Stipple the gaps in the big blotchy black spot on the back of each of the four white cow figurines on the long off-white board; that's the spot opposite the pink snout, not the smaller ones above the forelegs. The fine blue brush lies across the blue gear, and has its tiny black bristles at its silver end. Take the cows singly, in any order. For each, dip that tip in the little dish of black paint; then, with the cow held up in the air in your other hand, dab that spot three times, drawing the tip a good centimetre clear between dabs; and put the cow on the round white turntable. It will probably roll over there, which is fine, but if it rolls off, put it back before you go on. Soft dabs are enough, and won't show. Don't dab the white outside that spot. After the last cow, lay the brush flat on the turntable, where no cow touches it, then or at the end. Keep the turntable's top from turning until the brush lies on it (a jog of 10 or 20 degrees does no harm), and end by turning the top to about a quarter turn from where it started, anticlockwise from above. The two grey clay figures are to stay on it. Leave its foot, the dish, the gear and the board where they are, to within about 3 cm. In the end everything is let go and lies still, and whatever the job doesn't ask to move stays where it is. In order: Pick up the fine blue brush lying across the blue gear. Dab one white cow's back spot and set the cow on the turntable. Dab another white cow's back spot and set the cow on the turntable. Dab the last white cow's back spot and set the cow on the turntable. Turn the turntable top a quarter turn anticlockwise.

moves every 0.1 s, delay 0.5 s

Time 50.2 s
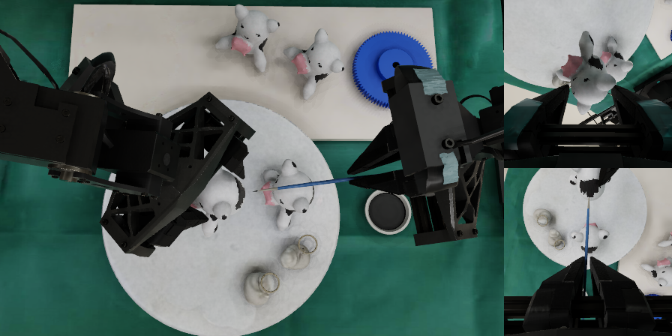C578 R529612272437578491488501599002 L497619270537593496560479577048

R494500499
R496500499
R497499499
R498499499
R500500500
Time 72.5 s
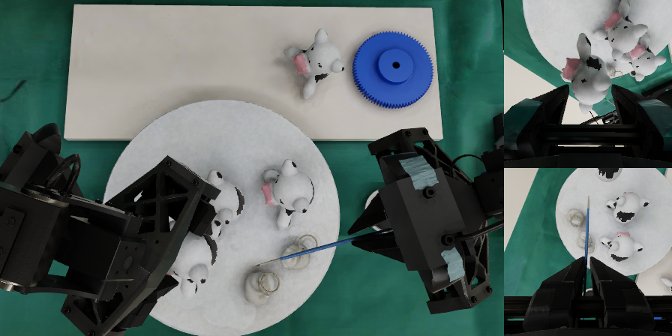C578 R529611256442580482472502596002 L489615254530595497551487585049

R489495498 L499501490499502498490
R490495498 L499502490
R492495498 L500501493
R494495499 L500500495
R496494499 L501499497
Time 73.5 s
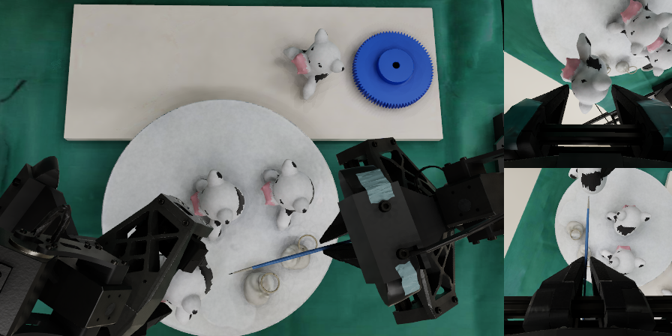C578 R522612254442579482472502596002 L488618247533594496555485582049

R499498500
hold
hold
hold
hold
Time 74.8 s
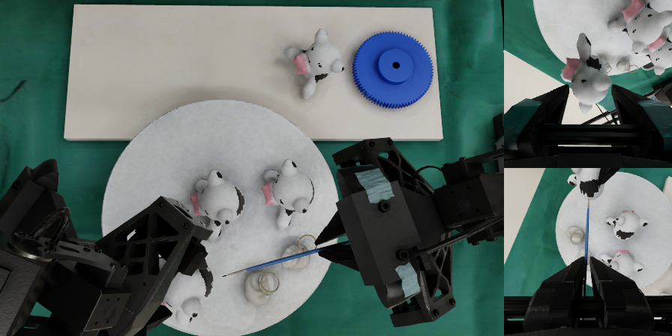C578 R521610254440578481472502596002 L488618247533594495554485582049

R495503499
R497501500
R497501500
R497501500
R497502500
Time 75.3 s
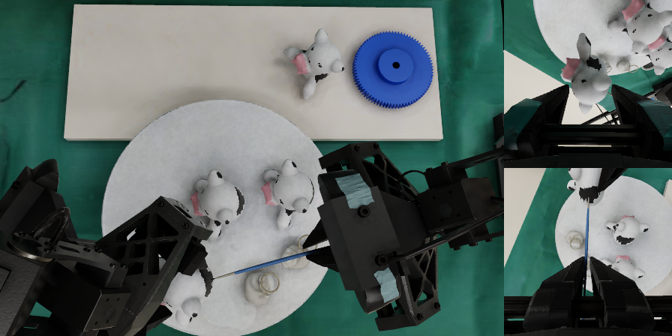C578 R517611253440578481472502596002 L488618247533594495554485582049

R498501500
R498501500
R498500500
R497501500
R500500500
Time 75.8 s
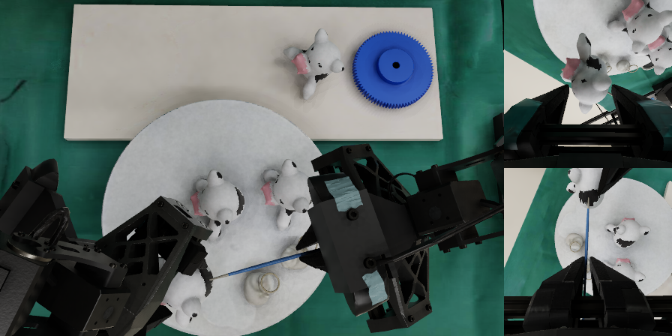C578 R516611253440578481472502596002 L488618247533594495554485582049

R500500500
hold
hold
R508498503
R516495505
R522493506
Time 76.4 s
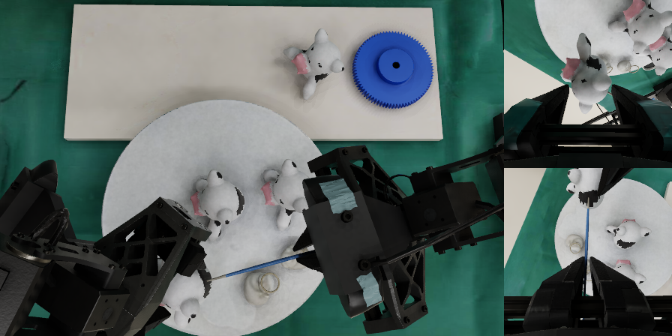C578 R516611252441578481472502596002 L488618246533594495555485582049

R524494506
R513499503
R500503501
R498505500
R494505499
R492503498
R491504497
R492503497
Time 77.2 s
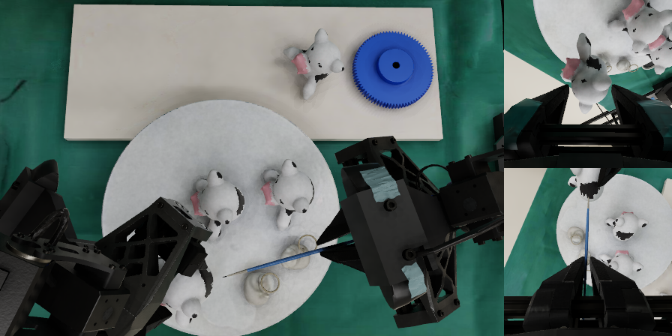C578 R521609254440578481472502596002 L488618246534594495555484582049

R492503498
R492502498
R493502498
R496501499
R498501500
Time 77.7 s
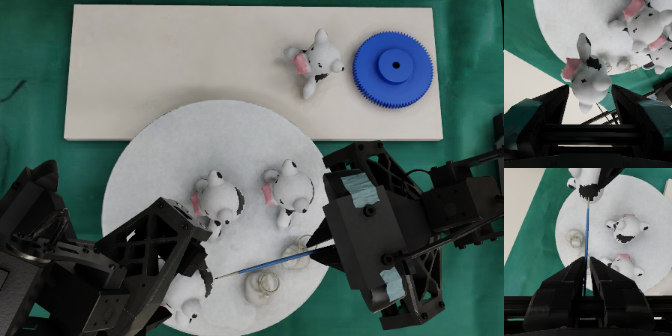C578 R518610253441578481472502596002 L488618246534594495555485582049

hold
hold
R508498501
R516495504
R522493506
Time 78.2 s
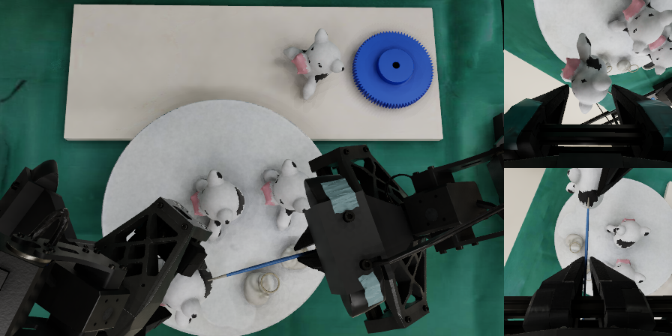C578 R516611253441578481472502596002 L488618246533594495555485582049

R524493506
R512499503
R500503500
R498505499
R495505499
R492504498
R491504498
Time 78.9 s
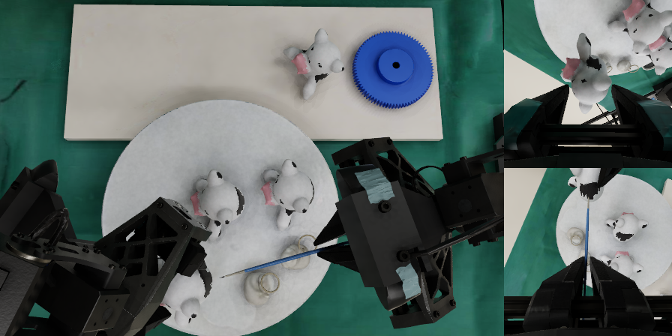C578 R521609254440578481472502596002 L488618246533594495555485582049

R491503498
R492503498
R493502498
R493502498
R496502499
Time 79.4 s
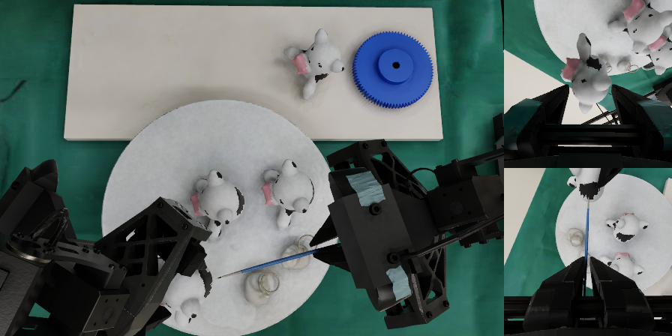C578 R519610253441578481472502596002 L488618246533594495555485582049

R498501499
hold
hold
hold
R505498501
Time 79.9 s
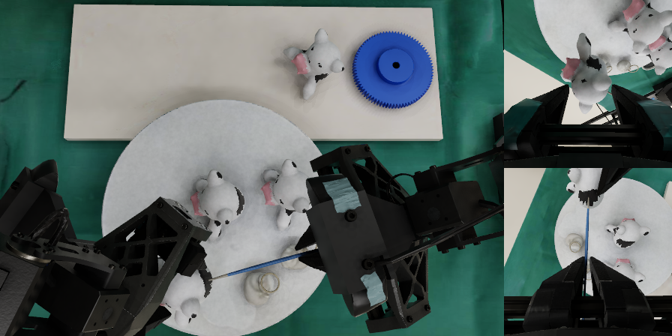C578 R516611253441578481472502596002 L488618246533594495555485582049

R511497502
R518494504 L501515501
R524494506 L501528500500500499490
R521495505 L499530501
R520497505 L498530502
R521498505 L498530501
R520498505 L498529501
R518499504 L497526501
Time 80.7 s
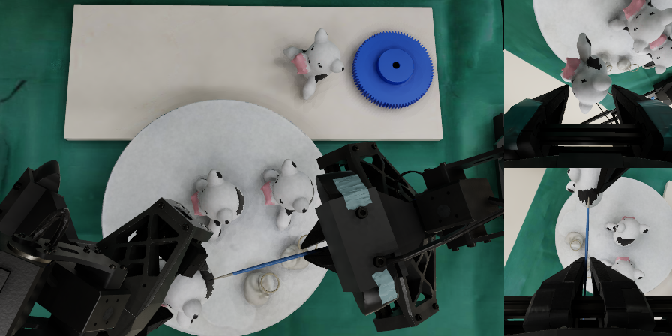C578 R518610253440578481472502596002 L488619246535594495555484582049

R513500504 L497521501
R512501503 L497517502
R513501503 L497516501
R513501503 L497515501
R513501503 L497516502
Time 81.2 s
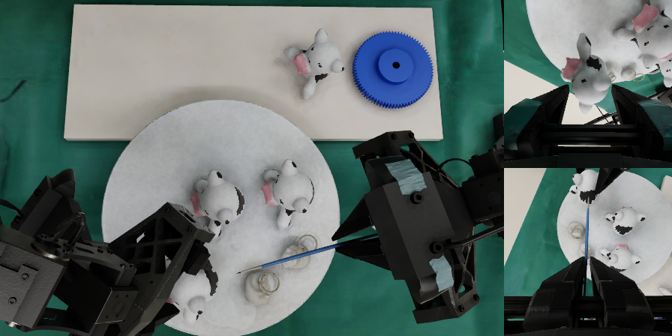C578 R526607255440578481472502596002 L489628246537593494554484582049

R513502503 L497515501
R512502503 L497515501
R509503502 L497513502
R506503501 L496511502
R505504501 L496510501
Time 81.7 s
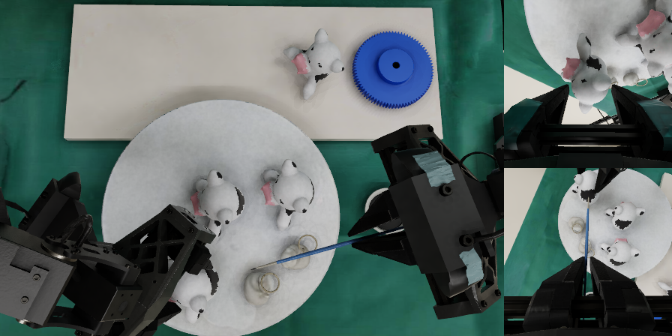C578 R529606256440577481472502596002 L489631246537593494554484582049

R505504501 L497509501
R505504501 L497509501
R504503500 L497508501
R502502500 L498505501
L499502501
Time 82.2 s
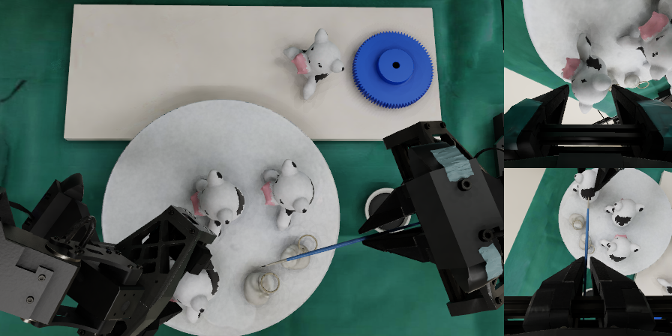C578 R531605257440577481472502596002 L489632246537593494554484582049

hold
hold
hold
hold
L500500500499501500514
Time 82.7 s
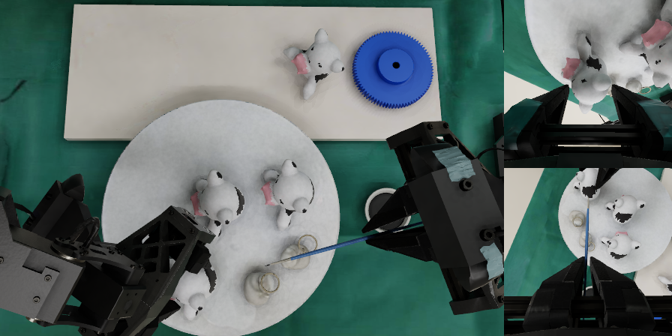C578 R532606257440578481472502596002 L488634247535594495554484582049

L500501501499500500508
L501500501500500499507
hold
hold
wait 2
R505504502501500496498 L496485503
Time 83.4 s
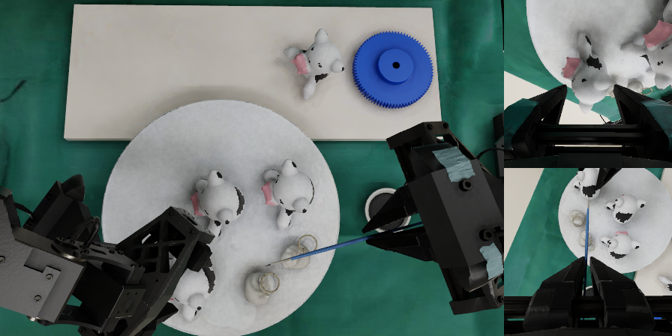C578 R532606257440578481472502596002 L488635246534594495555485582055

R510508505502501491498 L492471506
R509508505502501491498 L494469505
R509507506502501491498 L505470514499500500500
R509508506502501490498 L514472522
R509508507503501489498 L519470530500499500500
R505505505502501492498 L515476521
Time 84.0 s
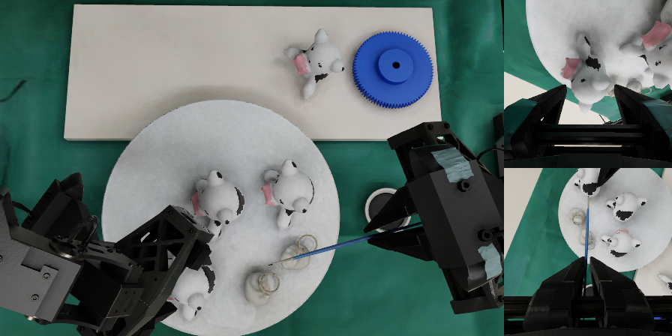C578 R533607257443580482472502596002 L487633247534594495555484582055

R506506506502501492498 L516486521
R507507508502502490498 L520493524499501500500
R509509508503502489498 L524497532
R505506506502502492498 L518497525
R506506506502501492498 L518500523500499500500
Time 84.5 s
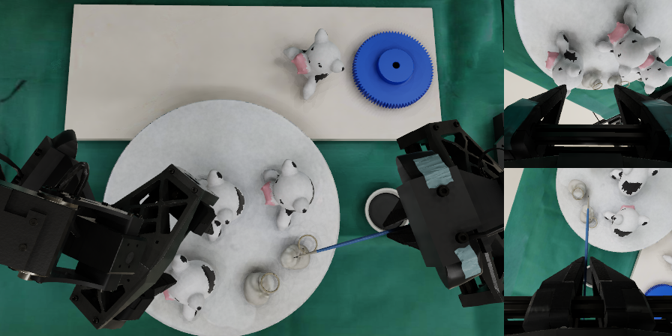C578 R539612259456588485472502596002 L489624256532595496554485582055

R508507507502501490498 L521503524500500501500
R510509508503502488498 L524506531
R506506506502502492498 L518503525
R506506505502501492498 L518503525501500500500
R508508507502501490498 L521504526
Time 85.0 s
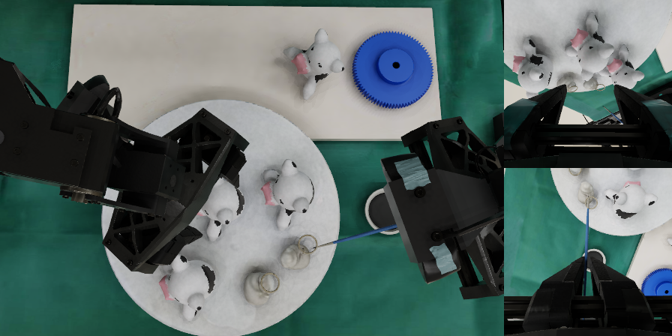C578 R543615261468594488473503596002 L496622268531595496554486583055

R510509508503501489498 L524506531500500501500
R507506507502501492498 L518502526
R507506506502501491498 L518502526
R509508507503501490498 L521503526501501500500
R510509508503501488498 L524505532
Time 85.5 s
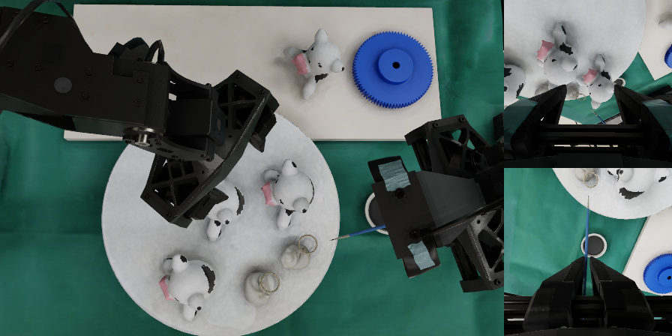C578 R547619263481598492474503597002 L503626279529596497555486582055

R506506506502501492498 L518502526
R507506506502501491498 L518501526500499500500
R509508507503501490498 L521501527
R512510508503502488498 L524504533500500500500
R507506507502502491498 L518501526
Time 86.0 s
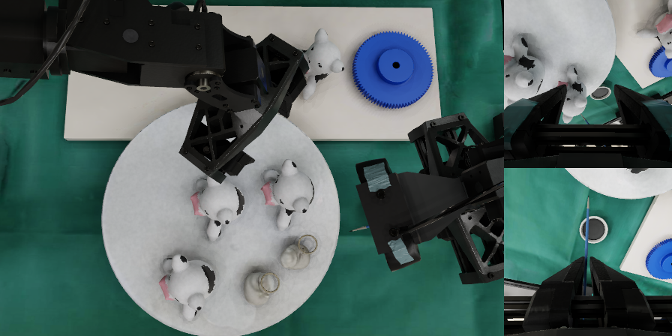C578 R552623265495600496475503597002 L510630291526596497555488582055

R509507507502501491498 L518500527501500500500
R510508507503501490498 L520500526
R511509507503501489498 L521501529
R510509507502501490498 L517500527501499499500
R509507506502501491498 L515497522
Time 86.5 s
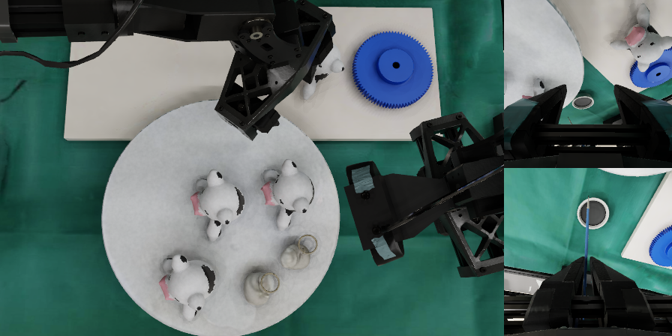C578 R556627267511599500477503597002 L518635305524597498555489583055

R509507506502501492498 L513496517501500499500
R508506505502501493498 L512495514
R507505505501501494498 L510495512
R507505504501501495498 L509494510
R506504504501501495498 L508493510501501499500
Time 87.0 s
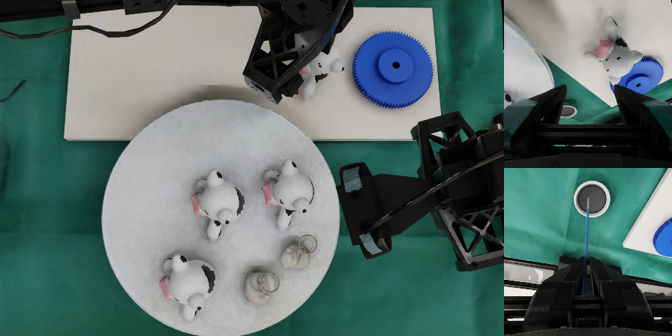C578 R559629269521598502478502597002 L524638315522598498555489583055

R506505504501501495498 L508492509
R506504504501501495498 L507492509
R506504505501501495498 L507492509
R505503504501501496498 L505491507
R504503503501501496498 L505491504
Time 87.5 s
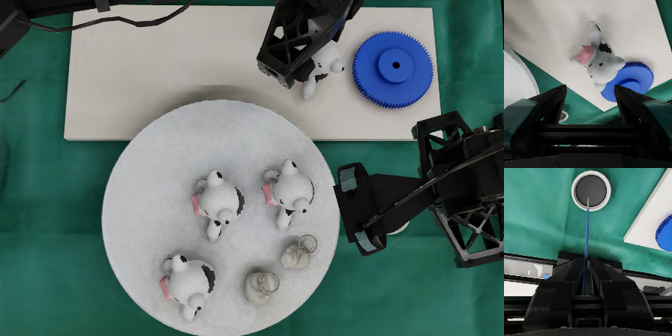C578 R561631270527596504478502598002 L527640320521598498555490583055

R504503503501501497498 L503490503
R504502503 L503490501
R503502503 L503490501
R502501502 L503490501
R502501501 L503490502
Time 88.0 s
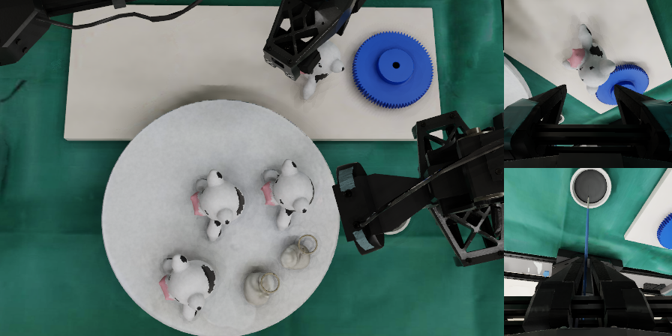C578 R562632270530595504478502598002 L529641323520598498555490583055

L502492501
L501494501
L500496501
L500496500
L500496500
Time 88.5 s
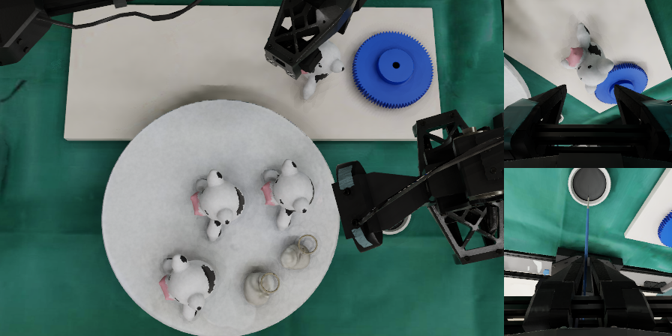C578 R563632271532595505479502598002 L530640323521598498556489582055

L500496500
L500497500
L500497500
L500498500
hold
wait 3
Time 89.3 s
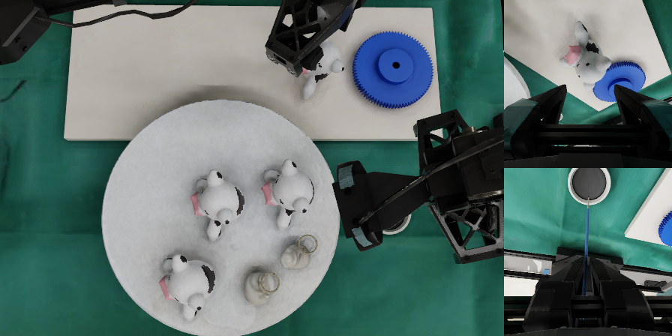C578 R563632271532595505479502598002 L530639323522598499556489582055

L500504500
L501507501500499501500
L501509501
L501512501
L502514501499499501500
L501517501
L501519501
L501521500
L500523500499499503500
L501523499
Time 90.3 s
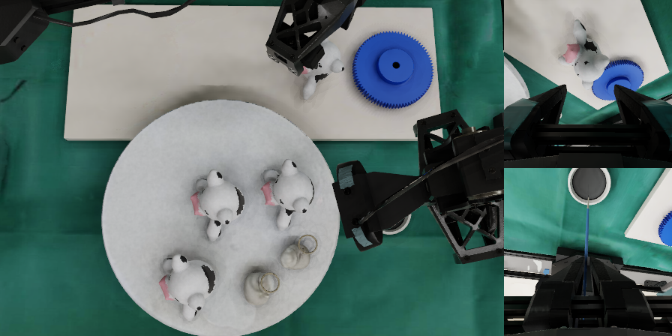C578 R563632271532595505479502598002 L530639323523597499555488582055

L501523500
L501524498
L500524499
R499503500 L500522499
R499506500 L499522498
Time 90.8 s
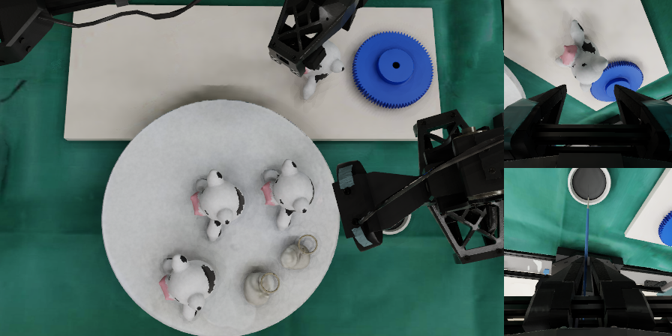C578 R563632271532595505479502598002 L531641324523597499555488583055

R499509500 L499522497
R499509500 L499522498499499503500
R498508500 L498520496499499503500
R498508500 L497519497499499503500
R498509500 L497518497499500503500
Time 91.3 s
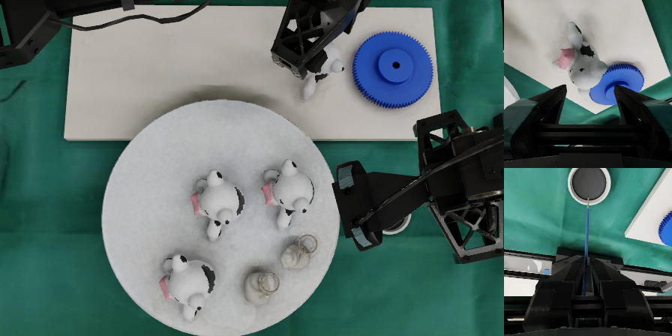C578 R563633271532595505479502598002 L532644324524597499555487583055

R499507500 L497517497499500503500
R499506500 L497516497499500503500
R499507499 L497516497499499503500
R498507499 L498513497
R499505500 L499509497
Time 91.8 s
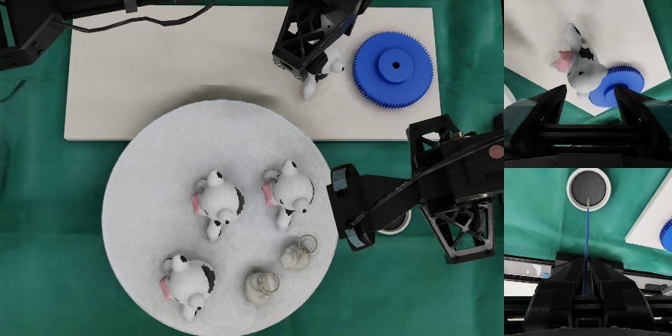C578 R562636271532595505480502598002 L533645324524597499554487583055

R500504500 L499505498
R500503500 L499505499
R500503500 L499504499
R500500500 L500500500
L500500500
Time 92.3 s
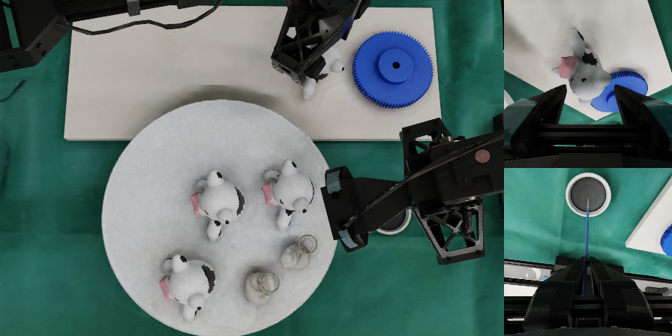C578 R561639270532595505480502598002 L532648324523597499554488584056

hold
hold
L500498500
L501495500
L501492500
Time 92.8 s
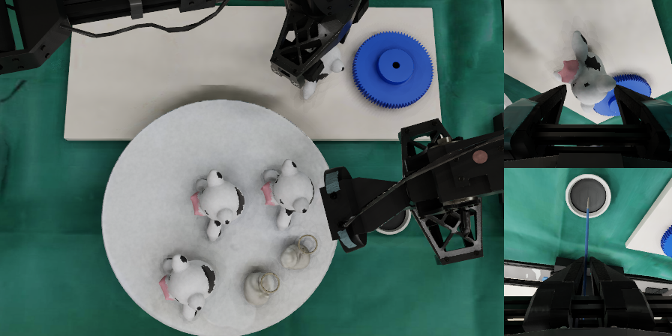C578 R561639270532595505480502598002 L532650324521598499554489584056

L502492500
L503492500
L503493501
L503493501
L503494501
L503493501
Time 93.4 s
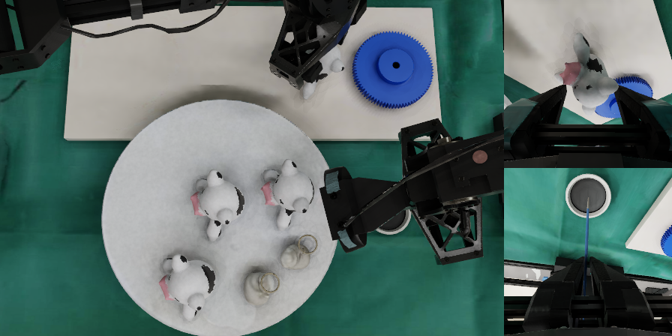C578 R561639270532595505480502598002 L531651324521598498554490584056

L503494501
L502496500
L501497500
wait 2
L500499500500501500460
L501498500500500500460
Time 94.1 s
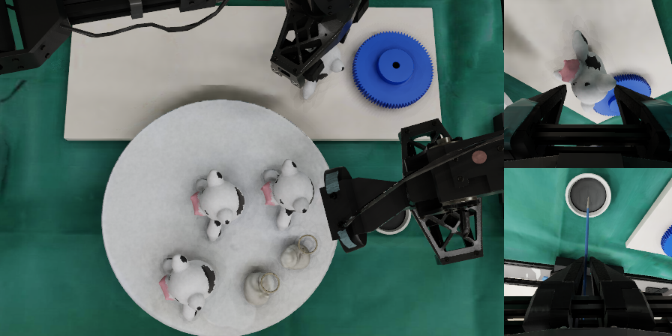C578 R561639270532595505480502598002 L532650324521598499554489584056

L500499500500500500460
L500500500500500500460
L500500500500500500460
R503485501 L498485499
R507471502500500502498 L497469497500501499490
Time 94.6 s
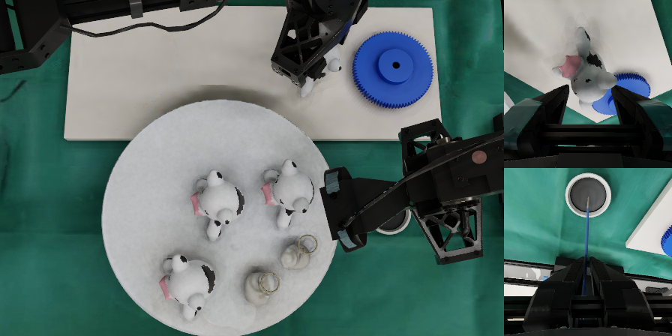C578 R561639270532594505480502598002 L532649324521598498554490584048

R500456501499501510498 L492451491500502496490
R491449501498501517498 L487438486500502493490
R483452500497501521498 L481435479500503492490
R478456499497502522498 L477441474500503493490
R476466499497502520498 L474458471500504494490
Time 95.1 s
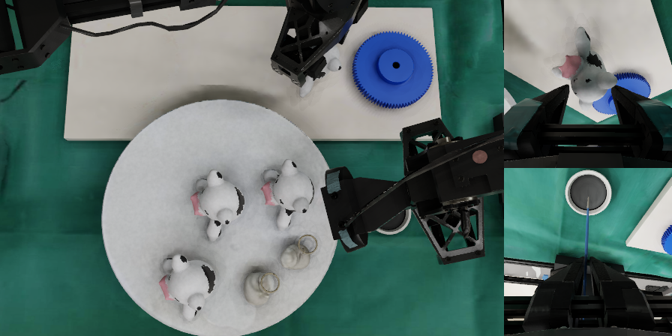C578 R563636271534594505480502598002 L531647323520598498554491584048

R475472499497502518498 L473470469500504494490
R475477499497501516498 L474479471499503495490
R473479498497501516498 L473486471499502495490
R471480498497501517498 L471493469499502496490
R470481497497501517498 L470497468500502496490
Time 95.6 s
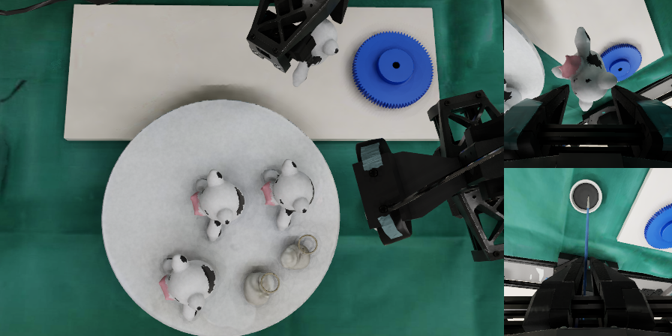C578 R558620271512599502480501598002 L525624318529596498555485582048

R470481498497501517498 L470499467500502496490
R469480498497501517498 L470500468500502496490
R470480498497501517498 L470501469500502496490
R470481498497501517498 L470502469499502497490
R469480497497501517498 L469503469499502497490
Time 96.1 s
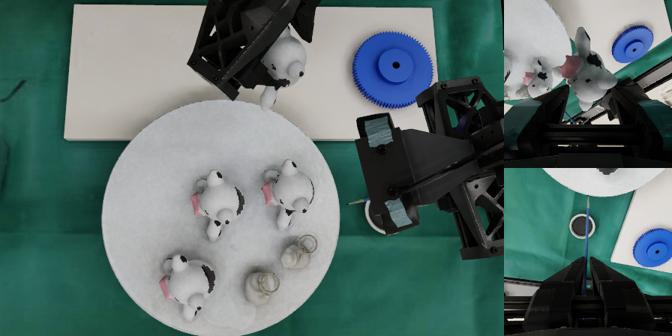C578 R548613270491600498482500598002 L513614305537593497556480580048

R469480498497501517498 L470504469500502497490
R470485498497501517498 L470505469500502497490
R471490498497501517498 L470505469500503497490
R473494498497501516498 L470506470500503498490
R473505498497501514498 L471511470500502498490
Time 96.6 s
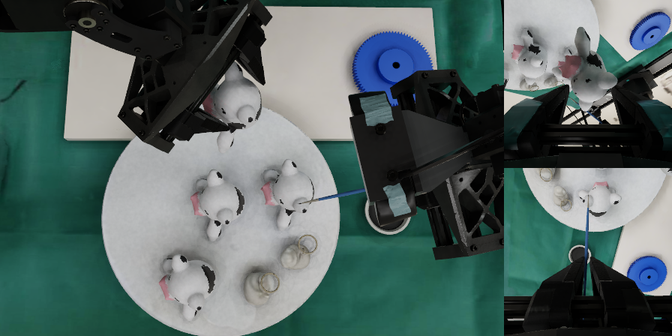C578 R536608270470595495483500599002 L501610292544589496557476579048

R474511498498501512498 L473516471501502498490
R477514498498501511498 L476519474501502498490
R482511498498500509498 L481517480
R483505498499500506498 L486518485501502500490
R483502498499501503498 L489520489
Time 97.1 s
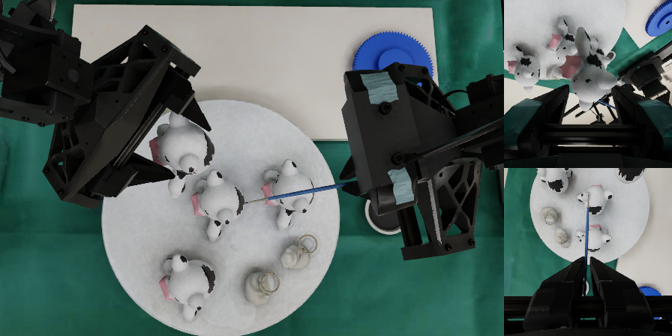C578 R524604269449586491484501599002 L488608278551586494556471577048

R484499498 L491521490
R485494498499500503498 L492520491501501502490
R487492498499500503498 L494518492
R487492498499500503498 L494517493501502502490
R487492498499501503498 L494517494
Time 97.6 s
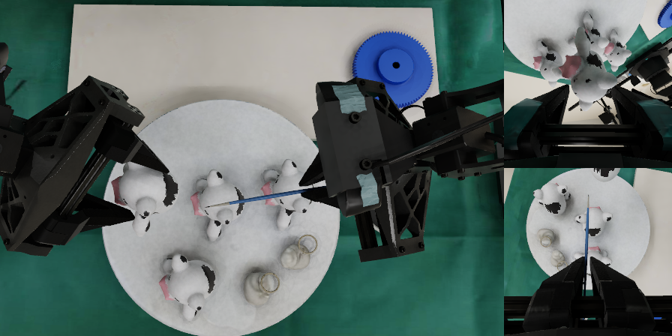C578 R516610268440579490485501599002 L479610269556582494556468576048

R487492498499501503498 L494517493501501502490
R489491499500500503498 L495517494
R492491499500500504498 L497515495
R494490499500500504498 L498514498501501503490
R495491499499500503498 L499514499501501503490
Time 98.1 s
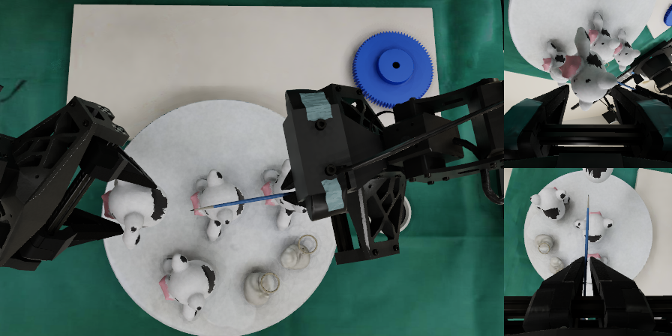C578 R512612268441580490485501599002 L476612266558581493556467576048

R496491498499500503498 L499513499501501503490
R496491498499500503498 L499513499501501503490
R497492499 L499512499501501503490
R498494499 L500508499
R499495500 L500505499
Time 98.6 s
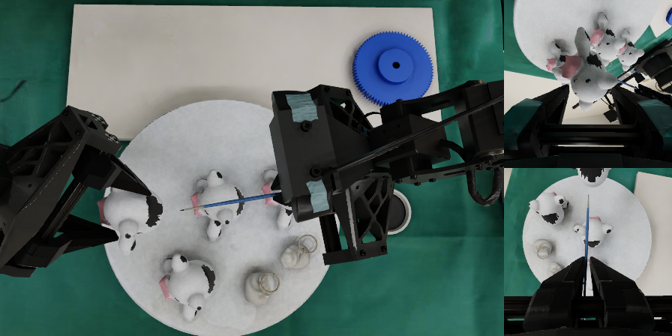C578 R510612268440580490485501599002 L475613264559581493556466576048

R500496500 L500502500
R500498500
R500498500
R500498500
R500498500
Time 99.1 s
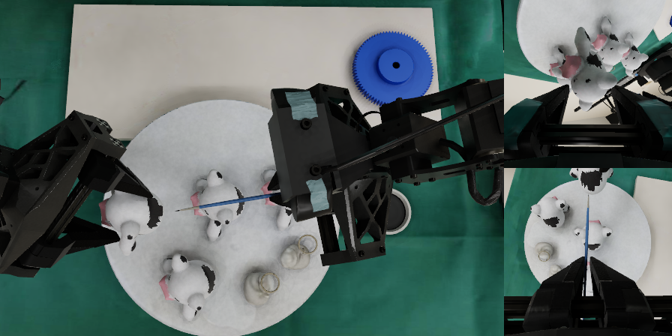C578 R509611267439578490485501599002 L474616264557582493557467575048

R500498500
hold
hold
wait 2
R497499500
R494499500
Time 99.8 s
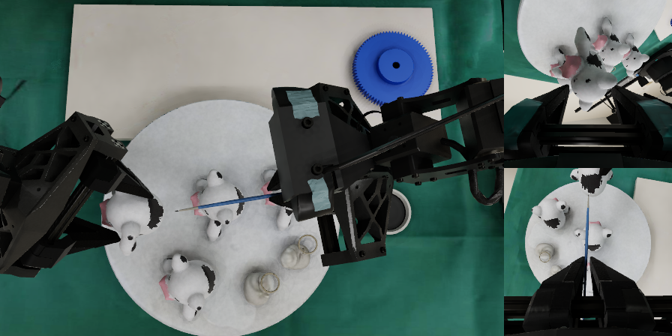C578 R509610267438578489485501599002 L474616264557582493557467575048

R495501499
R495504499
R493507499
R495508499
R495509499
R493510500
R492510499
